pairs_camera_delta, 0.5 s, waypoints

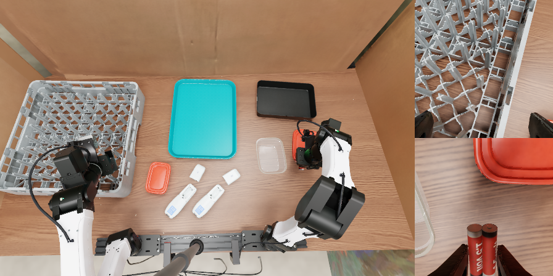R 374 102 879, 1 39 92, 99 12 -6, 19. L -359 63 751, -18 -33 93, 96 -25 10, 72. Camera 945, -1 -37 -93

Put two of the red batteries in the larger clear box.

R: position x=-85 y=-27 z=-2 rotation rx=+0.8 ry=+1.6 rz=+4.5 grip=-19 | L: rotation rx=+0.0 ry=+0.0 rz=+0.0 grip=+1
